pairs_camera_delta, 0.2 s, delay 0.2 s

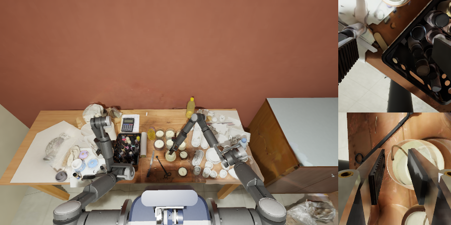R 14 292 1264, -47 78 42, 7 -44 90, 25. L -416 283 1184, 1 68 74, 75 -49 44, 74. Camera 1277, 0 -62 -79

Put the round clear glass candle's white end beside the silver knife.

R: position x=+0 y=+1 z=+0 rotation rx=-0.1 ry=+0.0 rz=+0.0 grip=-25 | L: position x=-1 y=-2 z=+0 rotation rx=+0.1 ry=-0.1 rz=+0.0
